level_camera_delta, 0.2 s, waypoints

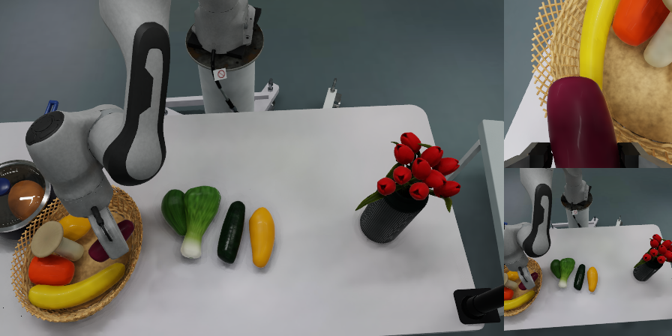R -274 837 286, 18 93 -33, -52 37 77, 48. Camera 967, 1 88 47, 100 -1 0

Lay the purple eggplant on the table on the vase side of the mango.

R499499502500500500494
